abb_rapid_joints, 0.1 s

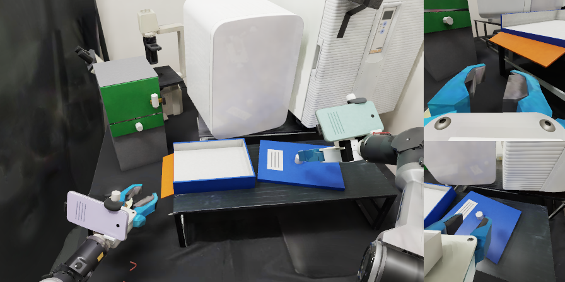R joints -32 65 -59 47 57 74, 361 -305 224, 79 15 -59, 19 -98 1, 51. L joints 11 73 -14 48 -52 113, 385 154 111, 87 -48 -11, -48 -87 -5, 36. Camera -219 32 744, 79 -9 -61, -12 -99 -1
T_ROB_R: MoveAbsJ [-32.0,65.4,-59.5,46.9,56.5,74.2], vmax, fine, tool0;
T_ROB_R: g_MoveTo 51.2;
T_ROB_L: MoveAbsJ [10.9,73.0,-13.8,47.6,-52.1,113.3], vmax, fine, tool0;
T_ROB_L: g_MoveTo 35.6;

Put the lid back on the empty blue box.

T_ROB_R: g_MoveTo 52.2;
T_ROB_L: MoveAbsJ [17.2,77.7,-8.0,48.6,-65.1,116.9], vmax, fine, tool0;
T_ROB_L: g_MoveTo 35.9;
